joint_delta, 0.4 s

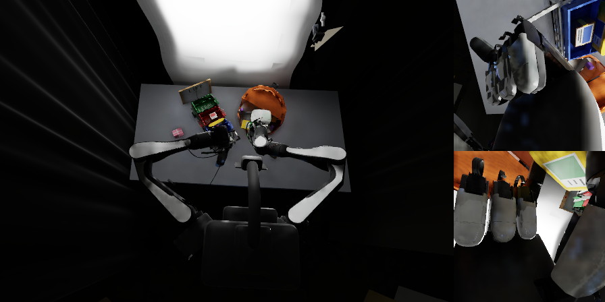R joints -25 -77 51 -89 -69 44, 463 -71 117, 20 39 -90, -97 23 -12, 44, tips 30 110 76, 33 40 82, 25 75 10, 40 75 -2, 55 74 -17. L joints -6 -72 41 13 86 15, 241 94 191, -72 -28 -63, 68 -13 -72, 31, tips 34 -101 70, 35 -44 72, 16 -73 11, 30 -72 -4, 44 -72 -18. Camera -34 59 1192, 31 0 -95, 5 -100 2

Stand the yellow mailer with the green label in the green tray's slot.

R549608277413482490483i500500500 L479525737342506484495t500501500i500499500
